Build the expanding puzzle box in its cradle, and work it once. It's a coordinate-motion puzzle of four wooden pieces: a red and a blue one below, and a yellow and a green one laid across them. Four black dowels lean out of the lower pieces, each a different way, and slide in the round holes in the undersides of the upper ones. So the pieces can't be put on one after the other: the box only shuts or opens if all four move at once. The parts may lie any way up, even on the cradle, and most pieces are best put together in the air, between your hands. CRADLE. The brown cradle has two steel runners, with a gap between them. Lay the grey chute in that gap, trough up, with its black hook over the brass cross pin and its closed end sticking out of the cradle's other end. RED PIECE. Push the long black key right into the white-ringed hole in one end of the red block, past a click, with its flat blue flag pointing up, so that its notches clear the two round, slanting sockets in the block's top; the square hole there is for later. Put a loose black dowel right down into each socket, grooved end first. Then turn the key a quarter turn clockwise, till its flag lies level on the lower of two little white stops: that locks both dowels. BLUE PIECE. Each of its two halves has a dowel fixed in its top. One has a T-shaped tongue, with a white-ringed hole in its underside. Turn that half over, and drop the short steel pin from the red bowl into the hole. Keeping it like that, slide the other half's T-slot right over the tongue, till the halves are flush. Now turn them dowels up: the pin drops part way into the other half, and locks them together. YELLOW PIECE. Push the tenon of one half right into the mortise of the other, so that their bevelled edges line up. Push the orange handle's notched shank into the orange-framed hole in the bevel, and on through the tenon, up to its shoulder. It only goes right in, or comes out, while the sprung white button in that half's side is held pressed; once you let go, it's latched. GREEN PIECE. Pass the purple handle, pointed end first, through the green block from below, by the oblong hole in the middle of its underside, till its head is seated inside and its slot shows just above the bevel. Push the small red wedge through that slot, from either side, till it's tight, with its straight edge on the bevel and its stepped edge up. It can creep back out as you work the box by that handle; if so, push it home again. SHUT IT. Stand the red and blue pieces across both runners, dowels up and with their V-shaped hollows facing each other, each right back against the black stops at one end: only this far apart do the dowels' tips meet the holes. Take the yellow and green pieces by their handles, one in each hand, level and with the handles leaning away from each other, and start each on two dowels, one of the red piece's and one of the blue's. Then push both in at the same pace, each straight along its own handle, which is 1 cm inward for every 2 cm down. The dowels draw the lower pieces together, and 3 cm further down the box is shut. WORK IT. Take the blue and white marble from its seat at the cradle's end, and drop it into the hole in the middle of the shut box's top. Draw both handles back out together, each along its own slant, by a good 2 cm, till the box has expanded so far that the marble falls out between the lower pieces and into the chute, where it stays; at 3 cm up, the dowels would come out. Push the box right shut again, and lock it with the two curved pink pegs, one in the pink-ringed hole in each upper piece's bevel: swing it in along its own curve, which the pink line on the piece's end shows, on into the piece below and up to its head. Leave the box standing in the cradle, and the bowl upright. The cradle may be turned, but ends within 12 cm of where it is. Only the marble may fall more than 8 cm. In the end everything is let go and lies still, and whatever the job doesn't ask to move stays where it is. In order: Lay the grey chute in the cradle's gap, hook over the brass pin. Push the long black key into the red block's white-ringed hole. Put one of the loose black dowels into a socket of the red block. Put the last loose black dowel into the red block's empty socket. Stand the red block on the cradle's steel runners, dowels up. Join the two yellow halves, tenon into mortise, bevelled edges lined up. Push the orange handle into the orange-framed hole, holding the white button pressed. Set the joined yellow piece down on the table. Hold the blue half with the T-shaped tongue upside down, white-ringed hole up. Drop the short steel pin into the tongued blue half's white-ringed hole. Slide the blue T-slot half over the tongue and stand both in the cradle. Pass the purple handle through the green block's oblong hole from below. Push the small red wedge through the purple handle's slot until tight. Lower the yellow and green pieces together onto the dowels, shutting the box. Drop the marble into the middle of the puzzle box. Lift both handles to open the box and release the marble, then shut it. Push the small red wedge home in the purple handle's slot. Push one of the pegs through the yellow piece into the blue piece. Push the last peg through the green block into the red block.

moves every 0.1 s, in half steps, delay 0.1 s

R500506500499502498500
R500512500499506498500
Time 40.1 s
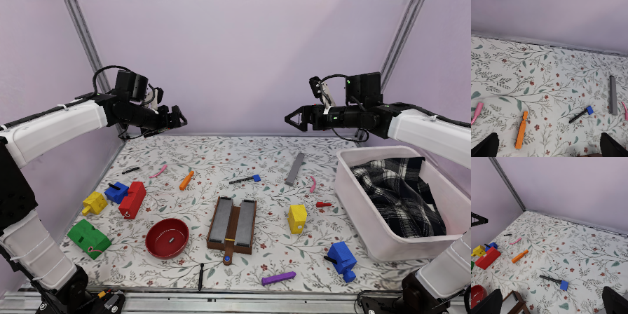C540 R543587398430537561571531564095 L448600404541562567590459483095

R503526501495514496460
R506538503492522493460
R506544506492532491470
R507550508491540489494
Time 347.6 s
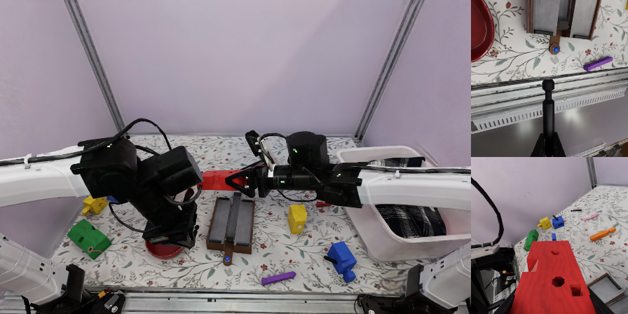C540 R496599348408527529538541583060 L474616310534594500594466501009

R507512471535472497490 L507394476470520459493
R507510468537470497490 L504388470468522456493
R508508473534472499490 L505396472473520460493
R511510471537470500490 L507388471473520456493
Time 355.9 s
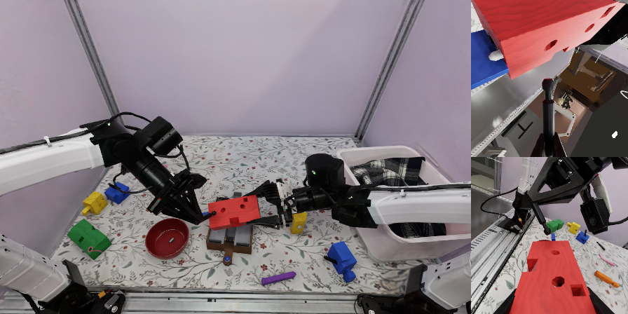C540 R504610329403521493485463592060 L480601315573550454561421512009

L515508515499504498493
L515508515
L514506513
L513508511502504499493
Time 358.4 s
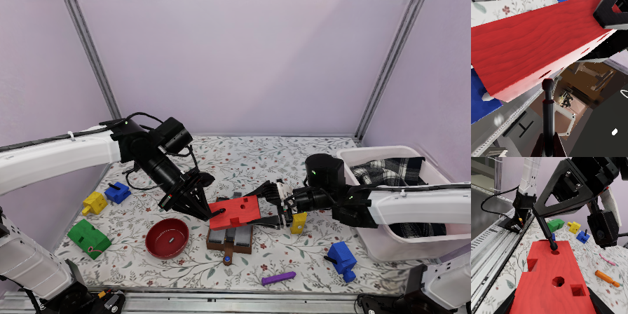C540 R505610329403522493485463592060 L483603319573549452561421511009

L500508496
L500510496
L500510496
L499510494
L499510494
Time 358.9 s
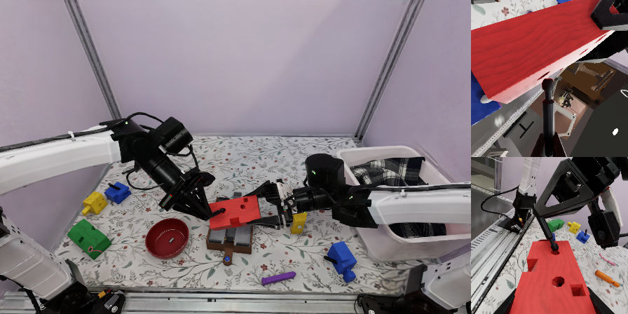C540 R505610329403522493485463592060 L483603319573549452560421511009

L499510494
L498510492
L498512492
L498512492
L498512492
L498512492
L498512492
L496512493
L495512491
L495512491
L495512491
L496512493
L496512493
L496510493
L496510493
L496510493
L496510493
L496510493
L496510493
L497508495
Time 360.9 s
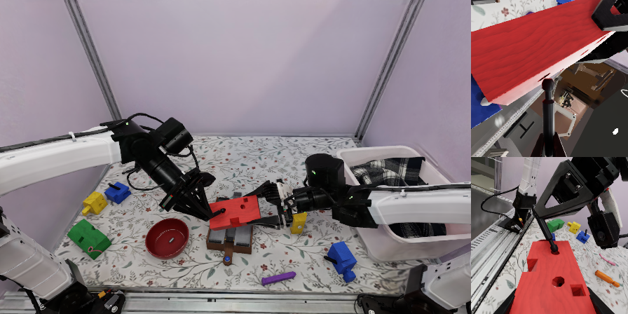C540 R505610329403522493485463592060 L484603319573549452560421510009

L498504497
L498502497
L498502497
L498502497
L498502497
L498502497
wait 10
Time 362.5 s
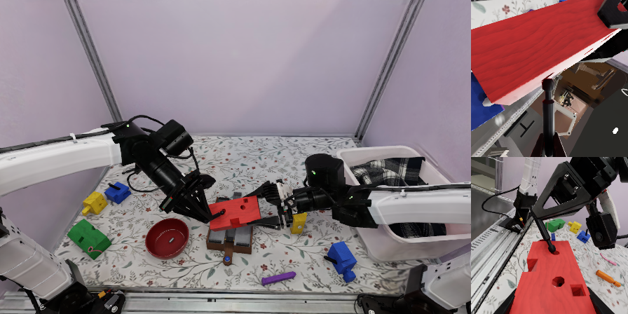C540 R505610329403522492485464592060 L483604318572548451560421510009

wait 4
L499500503
L498500505500496500492
L499500507
L499502507
L501502511
L503504514501498502493
L504504516
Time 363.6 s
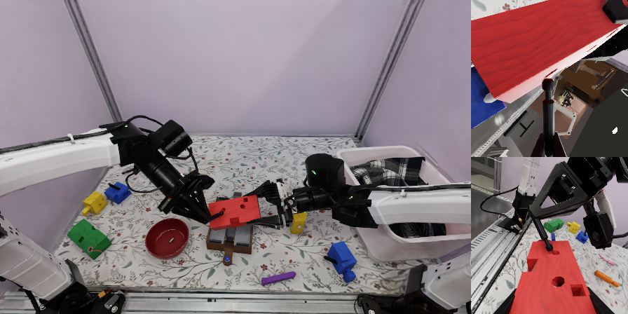C540 R505610329403522493485463592060 L483604317572548451560421511009

L507506517
L509506520
L510508522
L512508525
L514510524
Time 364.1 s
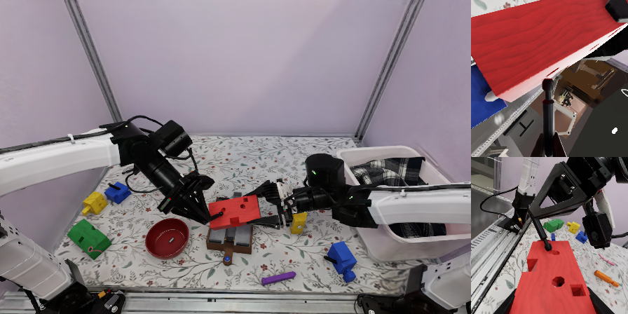C540 R505610330403522493485463592060 L483604317572548451561421511009

L514508524
L512506525
R499496498 L512506525
R499496498 L512506525
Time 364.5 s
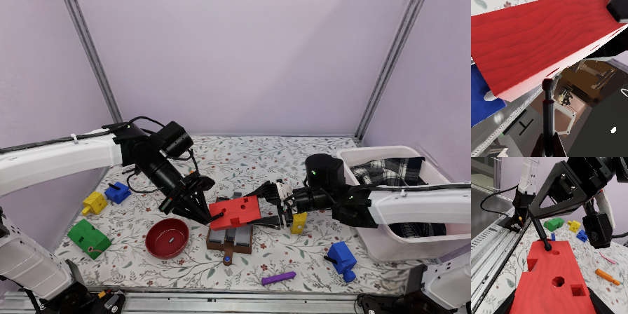C540 R505610330403522493485464592060 L483605317572548450561421512009

R499496498 L511506524
R499496498 L511506524
R499496498 L511506524
R499496498 L511506524
R499496498 L512506525
R499496498 L500500500500500500493
R498496497 L500500500
R497496495
